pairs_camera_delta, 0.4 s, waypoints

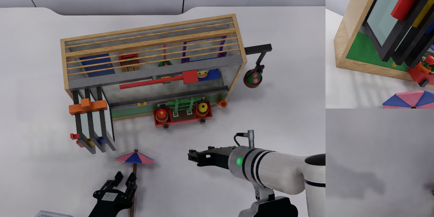R 85 93 769, -39 0 92, -92 11 -39, 38. L -84 155 807, 39 -63 67, 86 -1 -51, 28. Camera 868, 0 -30 -96

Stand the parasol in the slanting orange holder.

R: position x=-129 y=+54 z=+18 rotation rx=-20.9 ry=-5.7 rz=-2.7 grip=-5 | L: position x=-101 y=-35 z=-51 rotation rx=-1.1 ry=-3.1 rz=-1.5 grip=+1
